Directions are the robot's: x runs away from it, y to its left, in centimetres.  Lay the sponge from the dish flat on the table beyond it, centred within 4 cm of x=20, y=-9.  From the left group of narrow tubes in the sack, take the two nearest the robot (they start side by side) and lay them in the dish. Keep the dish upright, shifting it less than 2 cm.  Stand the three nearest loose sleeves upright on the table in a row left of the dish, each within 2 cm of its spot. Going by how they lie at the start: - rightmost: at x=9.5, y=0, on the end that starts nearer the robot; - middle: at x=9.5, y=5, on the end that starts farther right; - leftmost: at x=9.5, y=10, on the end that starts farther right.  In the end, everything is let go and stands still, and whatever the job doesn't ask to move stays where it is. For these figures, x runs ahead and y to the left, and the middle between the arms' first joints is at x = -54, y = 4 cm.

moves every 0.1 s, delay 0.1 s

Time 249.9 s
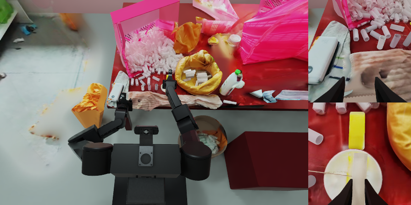C562 R532788442505585553600499492016e560753346 L456770402511547588599500488040e388752325

hold
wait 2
R500505500
R501509500
R501511498
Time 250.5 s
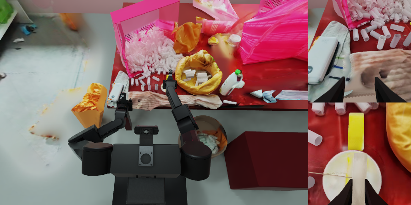C562 R532789442505584554600499491016e560753346 L456770402511547588599500488040e388752325

R500510498
R499509499
R499508500
R499508499
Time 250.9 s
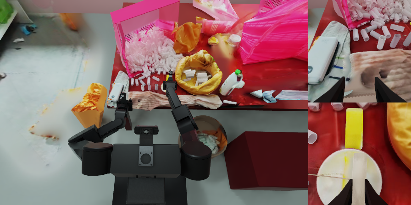C562 R533792442506584554600498491016e559753345 L456770402511547588599500488040e388752325

R499509498
R498506498
R498504499
R498501500500500501514
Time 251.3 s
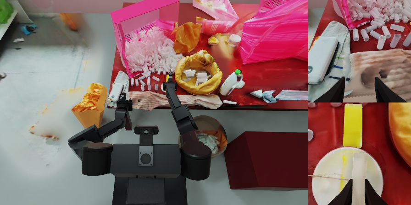C562 R533794442506584554600498491016e559754345 L456770402511547588599500488040e388752325

R498500500
R498500499
R498500499500500501495
R498500500500500501495
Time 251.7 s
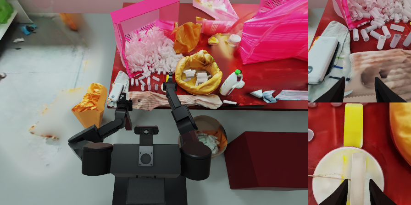C562 R533795442506584553600499491028e559754345 L456770402511547588599500488040e388752325

R498500500500500501495
hold
hold
hold
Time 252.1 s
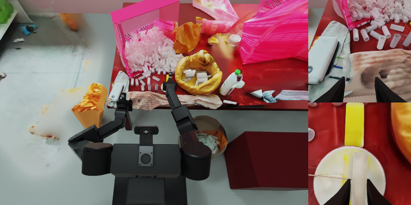C562 R532795442505584553600499491022e559754345 L456770402511547588599500488040e388752325

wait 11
R506488500500501499500
R512476499
R527465506502502497513
R542460512502504495513
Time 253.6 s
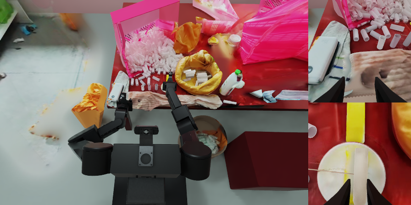C562 R533792440504586550600500491024e560753345 L456770402511547588599500488040e388752325

R558460517502507492508
R561454522503507492500
R562462521502507492500
R564474520501507492500
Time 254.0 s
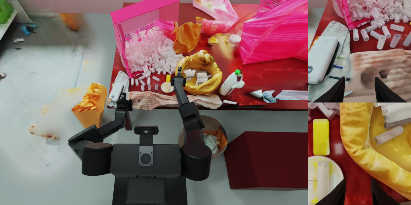C562 R552781443514586549598493484034e569748347 L456770402511547588599500488040e388752325

R566490516499508492500
R567498515499509493500
R563503513498508493500
R558504512498507494500
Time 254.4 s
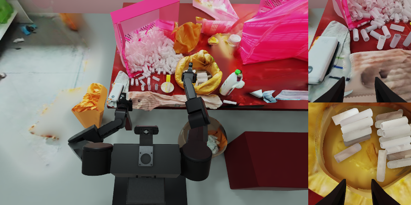C562 R573779449525585547596485476034e575740350 L456770402511547588599500488040e388752325

R541512508499506496500
R527520505499505497500
R514525502498502498500
R507524501
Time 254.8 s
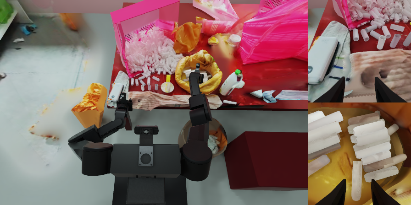C562 R589788451533583544593478471034e576735353 L456770402511547588599500488040e388752325

R501516503
R503512504
R504503504
R504497501
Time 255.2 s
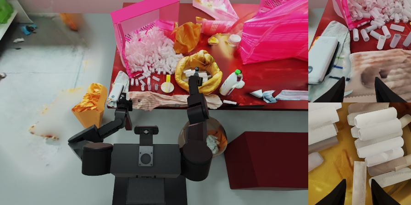C562 R588795451533583544593478471034e573733355 L456770402511547588599500488040e388752325

R504495501
R503495502
R503494502
R503495502
R503495502
R502495503
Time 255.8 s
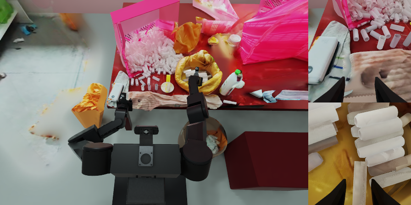C562 R588795451533584543593478471034e572732356 L456770402511547588599500488040e388752325

R501495503
R501496502
hold
hold
hold
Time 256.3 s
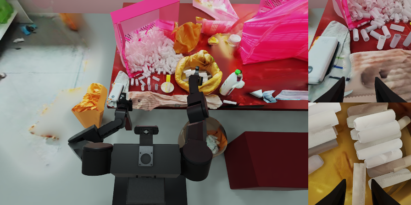C562 R588794452533584544593478471034e572731357 L456770402511547588599500488040e388752325

R500504500499501500495
R501507499499501501495
R500508498499502501495
R498509499500501500495
R498509498499500502495
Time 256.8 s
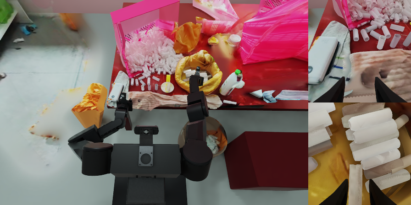C562 R590795452534583544593479469026e571730358 L456770402511547588599500488040e388752325

R500507497499501503500
R501505498500501504500
R499506498500500505500
R498505498500499504500
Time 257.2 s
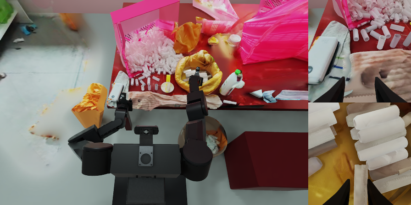C562 R588797453529585545594485469023e571729359 L456770402511547588599500488040e388752325

R497504499500499504500
R496504499501499505500
R494505499501500506500
R493506499501499506500
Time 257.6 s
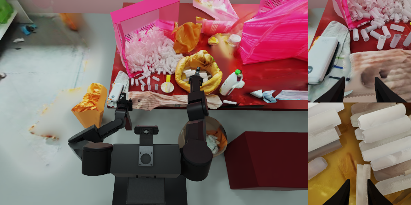C562 R587796453524586546595490469023e572729358 L456770402511547588599500488040e388752325

R494508498501499505500
R494508498501500504500
R492509497500500503500
R494509496
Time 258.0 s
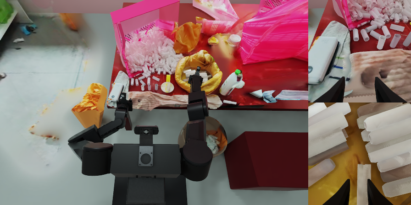C562 R585796454518586548595497469023e572729358 L456770402511547588599500488040e388752325

R495509496499500502500
R495509497
R495507497
R495509495e499505498
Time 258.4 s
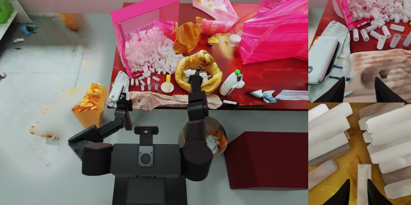C562 R585796455517585549595499469023e572729358 L456770402511547588599500488040e388752325

R495507496
R494508496
R495507497
R496508496
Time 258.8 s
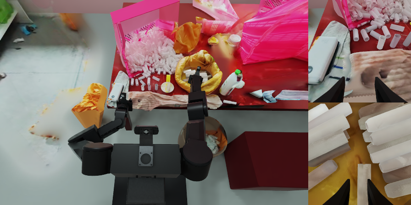C562 R584796455517586549595499468023e572729358 L456770402511547588599500488040e388752325

R496507496
R497507496
R498509495
R498507496
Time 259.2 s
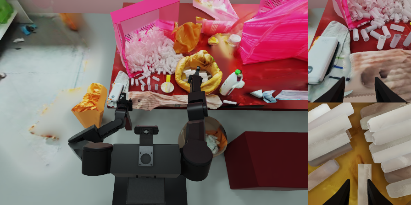C562 R584796455517585549595500469023e572730358 L456770402511547588599500488040e388752325

R498507496
R498506497
R499506497
R499506497
R499506496
R500506496
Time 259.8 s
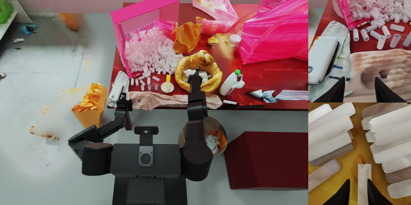C562 R583796455516585550595500469023e572730358 L456770402511547588599500488040e388752325

R500506496
R500506496
R500506496
R502502496
R504499496
R506495497
R509493498
R513493501503500499500
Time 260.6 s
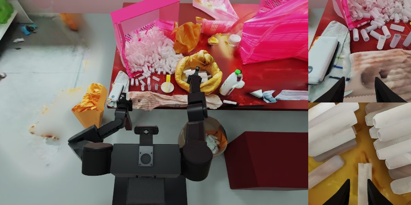C562 R581796454515587548595500470023e572732356 L456770402511547588599500488040e388752325

R515493503504500499500
R515494503503501499500
R514494502502502499500
R513494501
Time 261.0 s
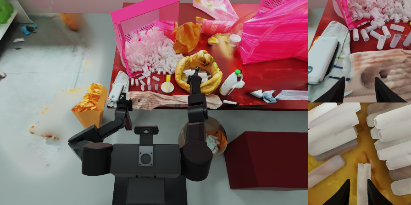C562 R582796454514586550596500472023e573734355 L456770402511547588599500488040e388752325

R513493501
R513493502
R512493502
R510493502
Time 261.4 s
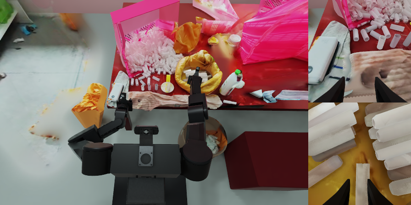C562 R583796454515586550596500471023e573734355 L456770402511547588599500488040e388752325

R505492504
R502492505
R501492505
R501494503
